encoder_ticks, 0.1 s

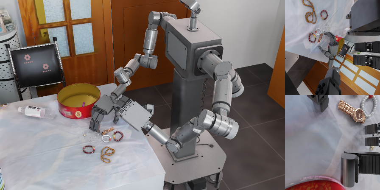R joints -75 102 -140 70 126 15 50, 512 -8 26, -1 10 -99, -99 -14 -1, 104, tips -60 -38 150, -93 -156 147, -70 -177 144, -5 -90 64. L joints -148 -37 -143 -92 -69 -88 -20, 438 249 299, -23 -80 -55, 88 -42 24, 48, tips -57 82 129, -64 134 124, -43 163 129, -11 105 32. Torso joints 14. Base. Camera 818 1499 1271, -28 -78 -56, -94 33 0
1191,3209,460,2850,3480,2216,2620,104,-60,-38,150,-93,-156,147,-70,-177,144,-5,-90,64,369,1624,416,1003,1268,1050,1822,48,-57,82,129,-64,134,124,-43,163,129,-11,105,32,14,0,0,2048

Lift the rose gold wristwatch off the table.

1189,3212,464,2846,3474,2212,2621,104,-60,-38,150,-93,-155,147,-70,-177,144,-5,-90,64,369,1624,416,1003,1268,1050,1822,51,-57,82,129,-64,133,124,-43,162,129,-11,105,32,14,0,0,2048
